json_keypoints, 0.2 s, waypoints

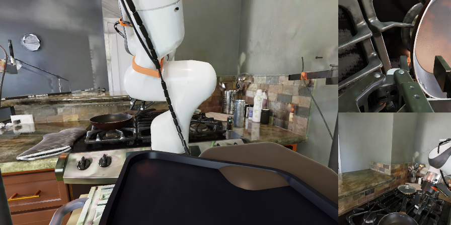R 359 101 141, 14 48 -87, 24 83 50, 32. Camera -488 90 295, 96 -18 -20, -18 -98 -2
{"arm": {"points": [341.9, 43.1, 244.8, 352.3, 79.0, 127.8, 364.7, 122.5, 153.9]}}

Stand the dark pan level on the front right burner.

{"arm": {"points": [346.9, 63.8, 208.7, 357.7, 98.5, 91.4, 370.4, 142.1, 117.1]}}
